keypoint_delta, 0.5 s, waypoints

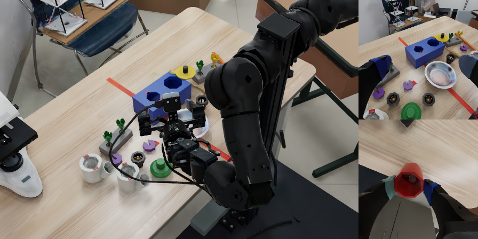R 327 1047 1121, -15 99 4, 29 0 96, 38. L -31 887 844, -19 20 96, 98 -2 20, 100. Camera 1126, 0 74 67, 100 0 0

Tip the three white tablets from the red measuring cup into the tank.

R481507539509501539488500467
